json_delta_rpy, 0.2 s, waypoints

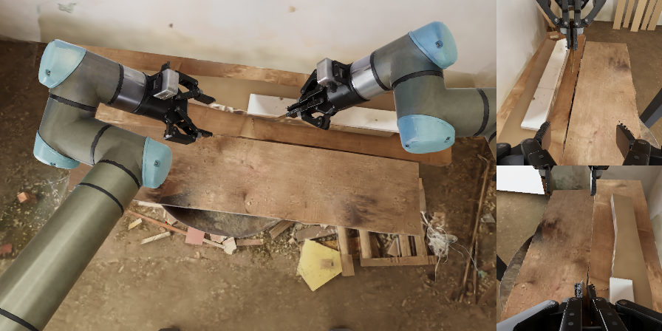R 660 -71 231, -1 64 -77, 100 1 -1, 8. L 640 113 239, 0 -71 -71, -100 0 0, 73. Camera 336 25 973, 26 0 -97, 0 -100 0

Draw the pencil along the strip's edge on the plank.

{"right": {"position": {"x": -0.1, "y": -3.0, "z": 3.3}, "rotation": {"roll": 0.0, "pitch": -0.2, "yaw": 0.0}, "grip": 0.00}, "left": {"position": {"x": 0.0, "y": 0.0, "z": 0.1}}}
